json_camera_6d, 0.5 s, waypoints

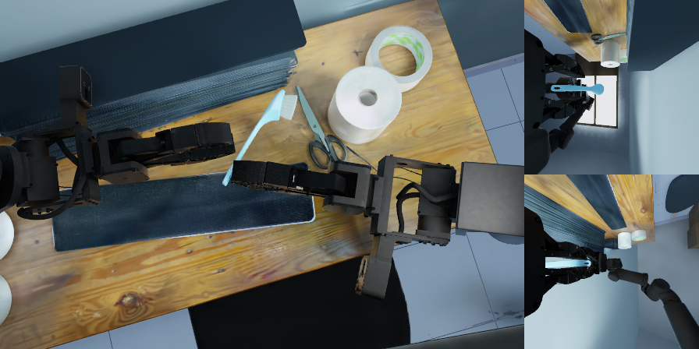R -26 -1 649, -99 -16 3, -1 -16 -99, 15. L -48 -44 658, 98 -17 2, -1 -16 -99, 46. Camera 875, 0 -16 -99
{"right": {"position": [-0.026, -0.001, 0.649], "rotation": [-0.159, 0.975, -0.156, -0.007, -0.159, -0.987], "gripper": 0.015}, "left": {"position": [-0.048, -0.044, 0.658], "rotation": [-0.176, -0.972, 0.158, -0.007, -0.160, -0.987], "gripper": 0.046}}

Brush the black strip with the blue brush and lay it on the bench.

{"right": {"position": [-0.026, -0.001, 0.649], "rotation": [-0.160, 0.975, -0.156, -0.008, -0.159, -0.987], "gripper": 0.000}, "left": {"position": [-0.018, -0.049, 0.657], "rotation": [-0.181, -0.972, 0.151, -0.013, -0.151, -0.988], "gripper": 0.045}}
